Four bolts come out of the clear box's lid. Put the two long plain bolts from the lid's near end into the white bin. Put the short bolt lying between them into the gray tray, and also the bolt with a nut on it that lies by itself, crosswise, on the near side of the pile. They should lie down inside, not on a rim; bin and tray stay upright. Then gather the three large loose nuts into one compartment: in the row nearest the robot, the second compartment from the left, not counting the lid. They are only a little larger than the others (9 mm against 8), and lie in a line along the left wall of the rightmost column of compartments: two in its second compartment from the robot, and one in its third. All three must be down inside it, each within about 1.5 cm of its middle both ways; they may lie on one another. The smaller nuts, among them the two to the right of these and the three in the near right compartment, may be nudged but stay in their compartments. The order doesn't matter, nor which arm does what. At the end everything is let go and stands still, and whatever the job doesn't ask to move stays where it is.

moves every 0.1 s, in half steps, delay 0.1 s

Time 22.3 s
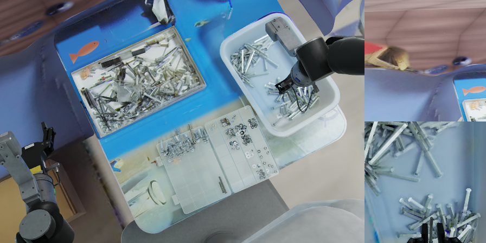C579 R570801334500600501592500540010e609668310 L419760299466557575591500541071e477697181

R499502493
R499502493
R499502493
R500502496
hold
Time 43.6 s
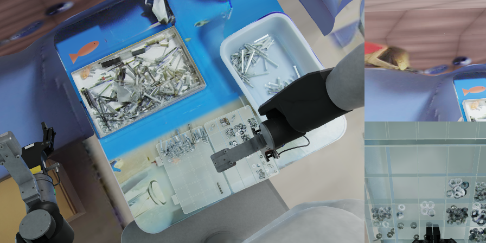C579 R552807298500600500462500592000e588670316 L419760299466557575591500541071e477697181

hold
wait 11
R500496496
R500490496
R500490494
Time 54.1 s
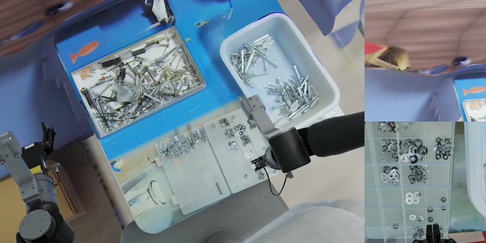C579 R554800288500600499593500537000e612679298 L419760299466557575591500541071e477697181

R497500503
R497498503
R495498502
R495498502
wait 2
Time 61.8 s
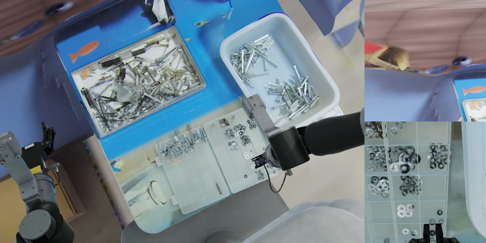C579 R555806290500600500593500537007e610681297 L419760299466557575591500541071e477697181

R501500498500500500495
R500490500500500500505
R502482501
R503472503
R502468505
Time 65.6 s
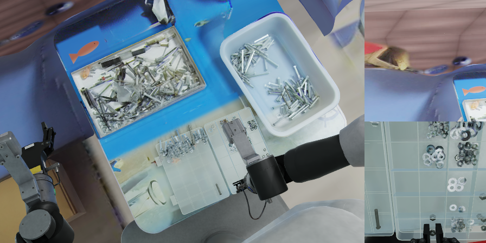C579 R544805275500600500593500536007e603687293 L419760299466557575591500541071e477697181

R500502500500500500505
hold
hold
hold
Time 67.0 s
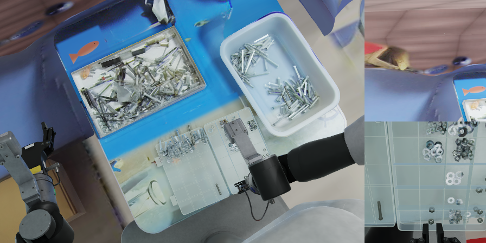C579 R545801275500600499593500537007e606685294 L419760299466557575591500541071e477697181

R547498574
R546500571
R537500557
R517500531
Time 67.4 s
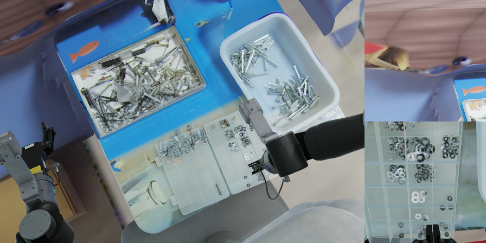C579 R553800286500600499593501536000e611679298 L419760299466557575591500541071e477697181

R506498516
R500498506
R500498506
R500498506
R500498506
R500498506
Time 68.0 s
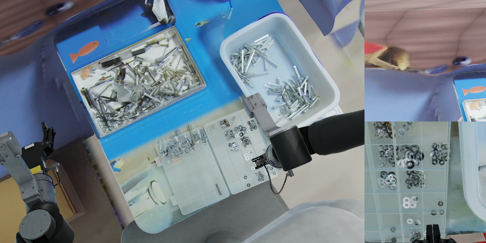C579 R555800289500600500593500536000e612678299 L419760299466557575591500541071e477697181

hold
hold
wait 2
R501512503
R501526503
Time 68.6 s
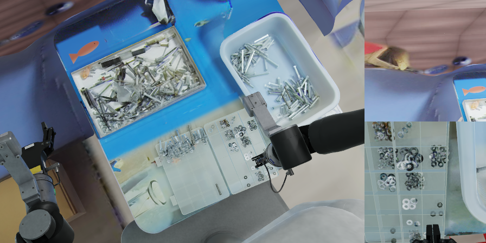C579 R555801289500600500593500536000e612678299 L419760299466557575591500541071e477697181

R499528502
R497524497
R499518497
R498514499
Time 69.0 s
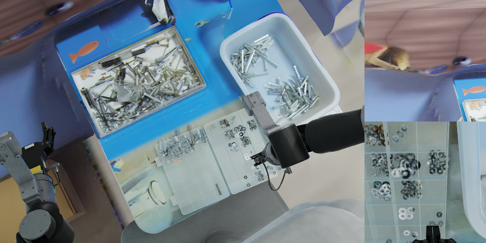C579 R555805291500600500593500536000e610680298 L419760299466557575591500541071e477697181

R498510499
R497506497
R501502492
R505502489
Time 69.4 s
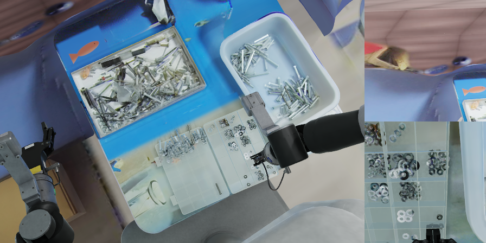C579 R555806291500600500593500536000e609681298 L419760299466557575591500541071e477697181

R506502485
R510502482
R510502487
R508502492
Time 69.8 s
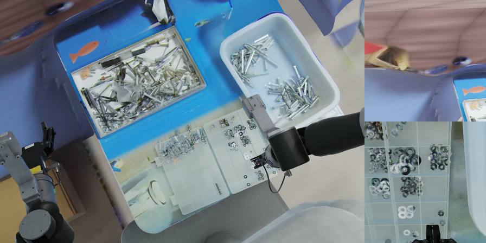C579 R555806289499600500593501536000e609681297 L419760299466557575591500541071e477697181

R506494496
R504484495
R503472499
R499462502
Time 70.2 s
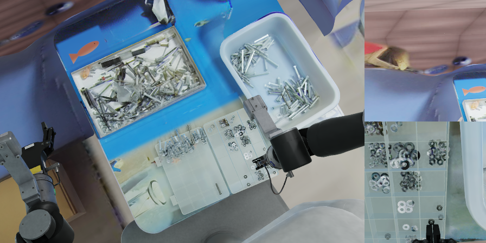C579 R556804288500600500593500536000e611679298 L419760299466557575591500541071e477697181

R498476506
R498492504
hold
hold
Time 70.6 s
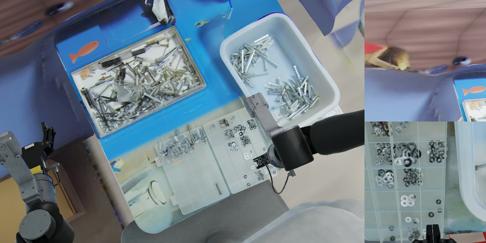C579 R555800289500600500593501536000e612678299 L419760299466557575591500541071e477697181

R496506505
R491512511501498498500
R491516507
R493518501
R497520497
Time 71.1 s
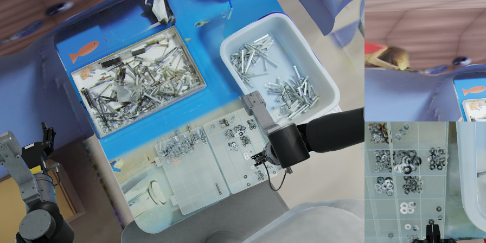C579 R555802291500600500593500536000e610679299 L419760299466557575591500541071e477697181

R497520497
R498518495
R500514496
R499508497
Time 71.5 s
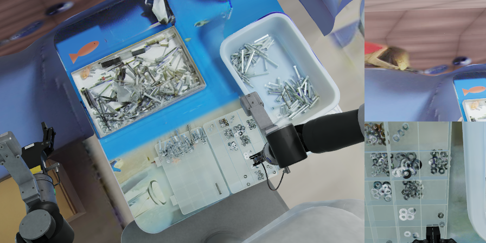C579 R554805291500600500593500536000e609680298 L419760299466557575591500541071e477697181

R500506496
R502504496
R503502497
R505502498
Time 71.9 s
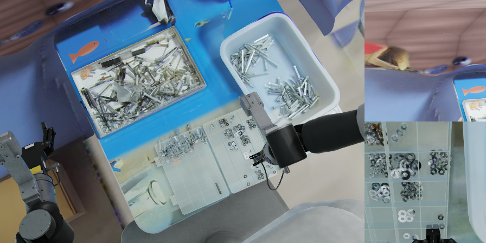C579 R554806291500600500593500536000e608681298 L419760299466557575591500541071e477697181

R508502497
R508502497
R507502499
R506492496
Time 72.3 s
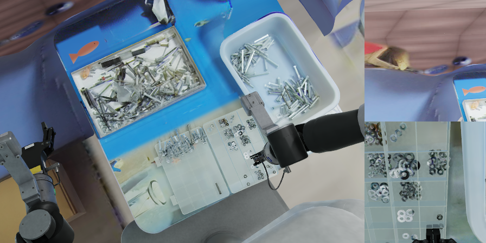C579 R555806291500600500593500537000e609680298 L419760299466557575591500541071e477697181

R504484495
R504472491
R503462488
R501476492
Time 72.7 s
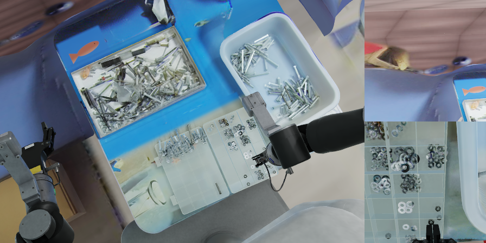C579 R555802290501600500593500537000e611679299 L419760299466557575591500541071e477697181

R501492498
hold
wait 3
R500510500
R499518502
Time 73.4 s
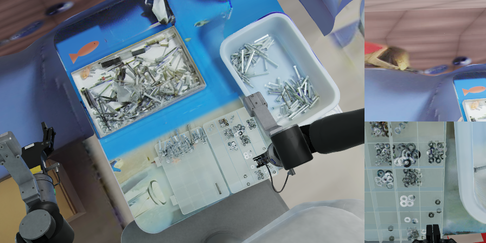C579 R556800290500600500593500537000e612678299 L419760299466557575591500541071e477697181

R496522498
R497520497
R499516493499498502511
R500510494500498500511
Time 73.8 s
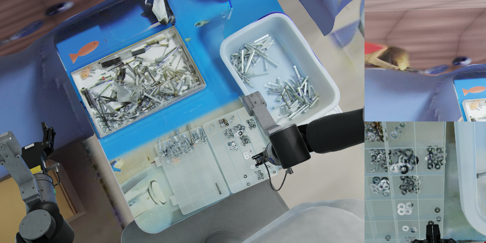C579 R555804291500600501593500536001e610679298 L419760299466557575591500541071e477697181

R500506494498498499509
R498506495
R500506496
R500504496
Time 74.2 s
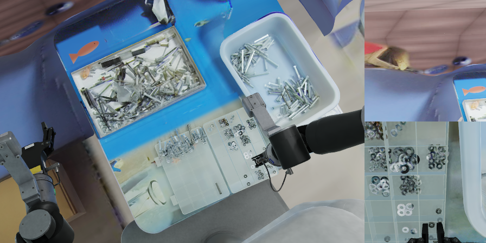C579 R555805290500600500593500537011e610680298 L419760299466557575591500541071e477697181

R500506496
R500508496
R500508496
R500504496
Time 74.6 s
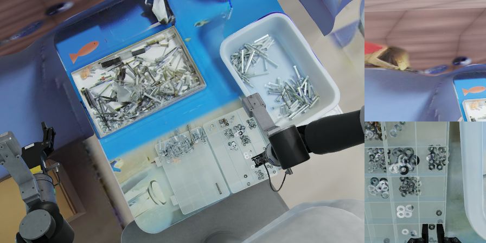C579 R555806290500600500593500537011e609680298 L419760299466557575591500541071e477697181

R500502496500500500495
R500502496500500500495
R500502496500498500495
R500502496500498500495
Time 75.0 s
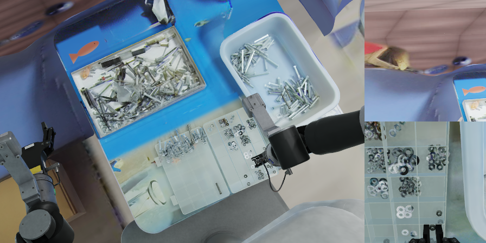C579 R555806290500600500593500537007e609680298 L419760299466557575591500541071e477697181

R500502496500500500495
R501502498500500500495
R501492498498500499505
R501482498
R499472502
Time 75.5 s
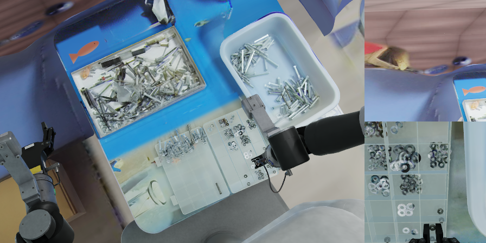C579 R555806289500600500593500537007e609680298 L419760299466557575591500541071e477697181

R500466506
R500478506
R500492506
R500498506
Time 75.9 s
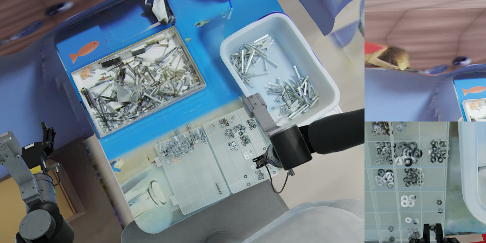C579 R555801289500600499593500537007e612678299 L419760299466557575591500541071e477697181

R500498506
R500498506
R500498506
R500498504
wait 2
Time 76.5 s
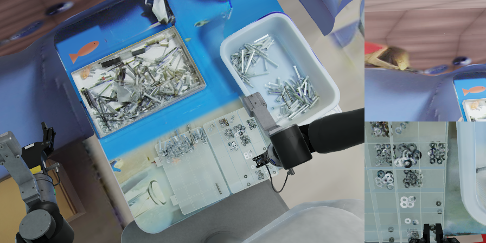C579 R555801289500600499593500537007e612678299 L419760299466557575591500541071e477697181

hold
R485502483
R473502467
R452504443
R447506430
R453506437
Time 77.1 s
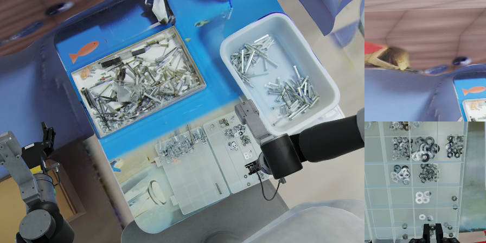C579 R551801285501600501593499537007e609681298 L419760299466557575591500541071e477697181

R464506450
R485504474
R495502487
R502502496
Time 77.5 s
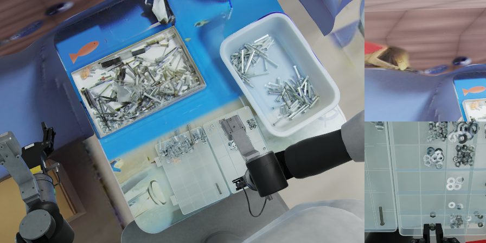C579 R543802276500600500593500537007e604685295 L419760299466557575591500541071e477697181

R502502496
R502502496
R500500496
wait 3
R502508496
R504516495
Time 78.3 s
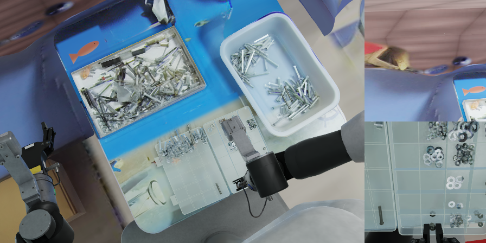C579 R544802276500600500593500537007e603685294 L419760299466557575591500541071e477697181

R503516497
R501512498
R498508499
R498506499
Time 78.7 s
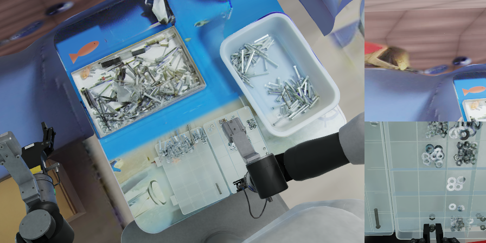C579 R544805276501600500593500537007e603686294 L419760299466557575591500541071e477697181

R500504500500500500514
R500502500500500500505
hold
hold
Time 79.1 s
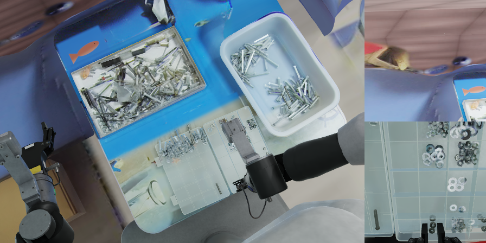C579 R544805276501600500593499537012e602687293 L419760299466557575591500541071e477697181

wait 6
R500486500
R500472500
R482468497
R464472498
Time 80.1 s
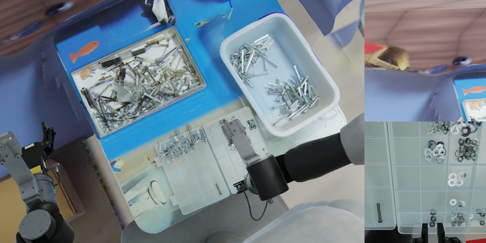C579 R544802274501600499593499538012e602686294 L419760299466557575591500541071e477697181

R428482490
R407490483
R417494485
R437494491
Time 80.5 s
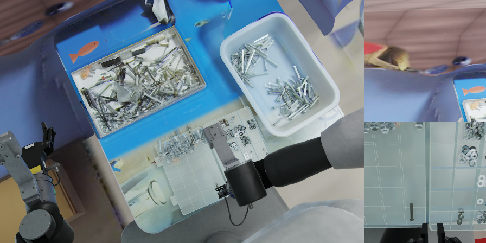C579 R531799271501600499593499537012e596689293 L419760299466557575591500541071e477697181

R470498498
R487498501
R500500506
R498498504
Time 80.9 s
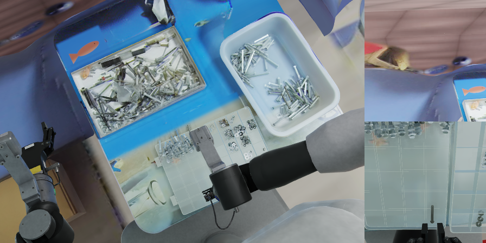C579 R526799270501600499593500537012e591691291 L419760299466557575591500541071e477697181

R498498504
R498498504
R498498504
hold
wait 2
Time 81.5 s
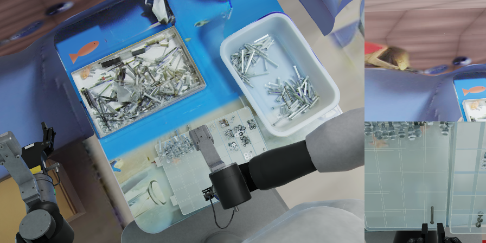C579 R525799271501600500593500537012e590691291 L419760299466557575591500541071e477697181

hold
R500516504
R501532507
R500532504
R501524498
R500518496
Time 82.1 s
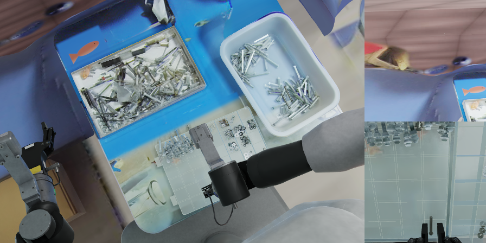C579 R525804272501600500593500537012e589692291 L419760299466557575591500541071e477697181

R500516494
R500512494
R502508494
R502504494499500502495
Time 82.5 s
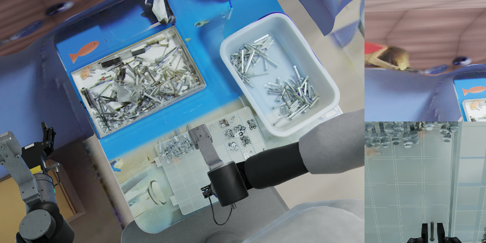C579 R525806272501600500593499537012e588693290 L419760299466557575591500541071e477697181

R502502494499500502495
R503502497500500500495
R503502499500500500495
hold
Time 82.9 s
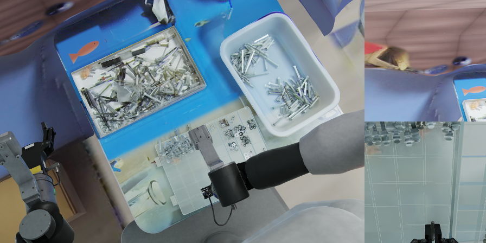C579 R525806272500600500593500537003e588693290 L419760299466557575591500541071e477697181

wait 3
R502492501501500498505
R502482501
R498470499
R497462501
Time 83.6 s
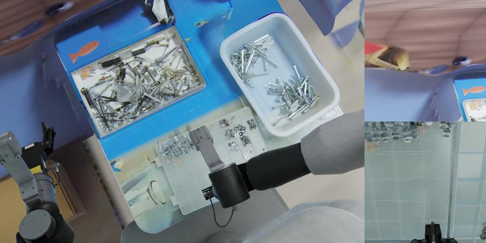C579 R526805271501600500593499537003e588692290 L419760299466557575591500541071e477697181

R496474505
R496490505
R498498504
R497498503
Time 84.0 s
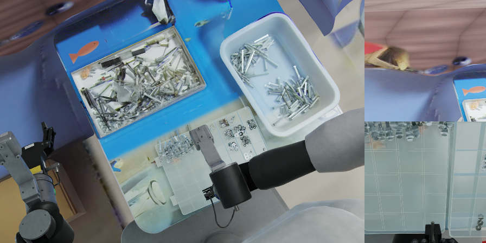C579 R526800271501600500593500537003e590691291 L419760299466557575591500541071e477697181

R497498503
hold
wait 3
R489498521501500503500
R480496542504500506500
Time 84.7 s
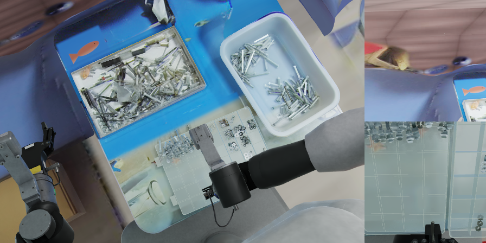C579 R526800271501600500593499537003e590691291 L419760299466557575591500541071e477697181

R469494576508500508500
R463492593510500508500
R451490612511500509500
R449490617511500509500
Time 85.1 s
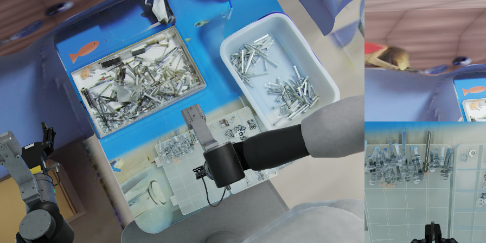C579 R518799286495600504593503537003e588689296 L419760299466557575591500541071e477697181

R446486620512502512500
R445486618512500512500
R445488616512500512500
R444488620512500512500
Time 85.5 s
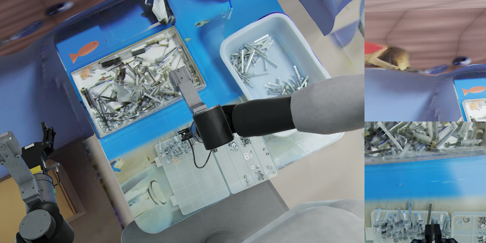C579 R509797307488599511593507537003e584686301 L419760299466557575591500541071e477697181

R445492618511500511500
R445496616511500511500
R453508602510500508500
R459518587510500506500
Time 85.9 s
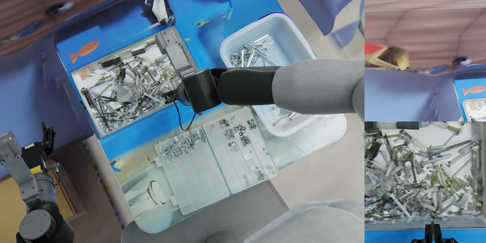C579 R497796333479596520592512538003e574684304 L419760299466557575591500541071e477697181

R477530551506500502500
R490538518500500500505
R499526502500500500515
R501508498501500498515
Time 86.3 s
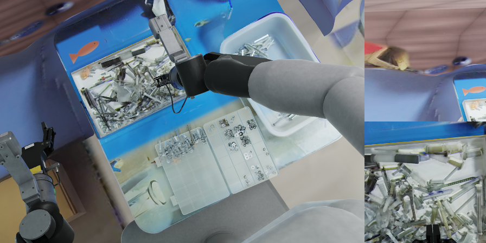C579 R493801342476595523591514538002e562684301 L419760299466557575591500541071e477697181

R499502497500500500512
R500502496
R502502496
R502502496
